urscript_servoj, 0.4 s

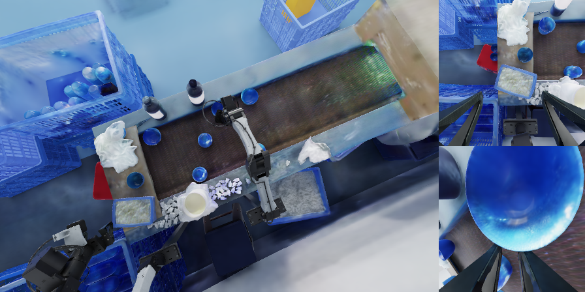R joints -1 151 136 -57 -19 35, 580 -266 47, 31 32 -90, -47 -77 -43, 29. L joints 12 76 99 -84 6 11, 272 351 337, 49 1 -87, -1 -100 -1, 95. Camera 293 -151 1026, 14 -6 -99, -38 -92 0
servoj([-0.0178, 2.6372, 2.3810, -0.9893, -0.3281, 0.6065]) # right
rq_move(181) # right
servoj([0.2108, 1.3242, 1.7204, -1.4635, 0.0967, 0.1973]) # left
rq_move(8) # left

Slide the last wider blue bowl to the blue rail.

servoj([-0.0311, 2.6666, 2.4055, -0.9917, -0.3427, 0.6065]) # right
rq_move(183) # right
rq_move(7) # left
